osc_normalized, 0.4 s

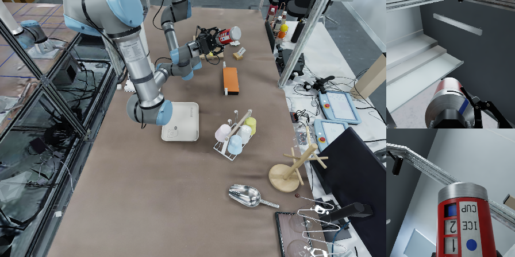R 536 -88 408, 91 36 21, 37 -46 -80, 68. L 476 -30 351, 54 -62 58, -74 -1 68, 38. Camera 413 -1138 1000, -3 58 -81, 100 6 0

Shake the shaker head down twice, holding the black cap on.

[0.000, 0.002, 0.001, -0.006, 0.001, 0.003, 0.36, 0.002, -0.001, -0.001, -0.001, -0.002, 0.000, 1.00]
